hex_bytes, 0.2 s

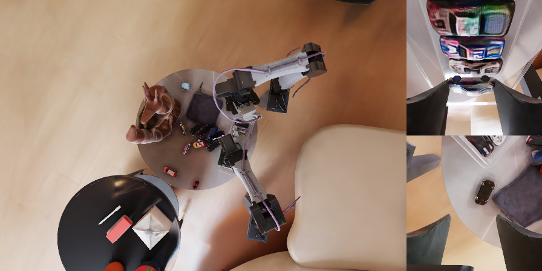R 139 1152 207, 14 94 -31, -91 0 -41, 70. L 108 1264 -81, 2 100 -1, 96 -2 -28, 64. Camera 1290, -1 100 4, 100 1 0

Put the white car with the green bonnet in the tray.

8008008008008008003107FC7FB81F7E87EE800B98
